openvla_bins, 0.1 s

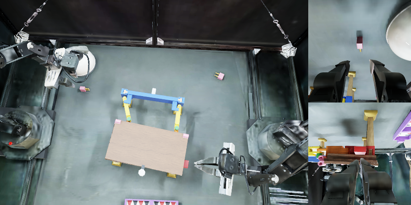R 140 202 766, -86 0 51, -20 92 -34, 0. L -309 -84 920, 42 39 82, 12 -92 37, 35. Camera 924, 1 -35 -94

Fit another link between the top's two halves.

128 128 128 128 128 128 0 127 128 130 129 130 125 144
